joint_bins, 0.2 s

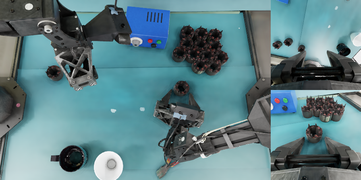R joints 22 37 20 131 -89 -26, 44 -150 15, 90 -23 -37, -24 -97 1, 60. L joints 10 -3 7 0 85 -10, 59 129 220, 1 -1 -100, -94 -34 0, 63. Camera -129 3 677, 28 0 -96, 0 -100 0

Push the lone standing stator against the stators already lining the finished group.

128 128 127 129 128 127 111 128 128 128 128 128 128 255
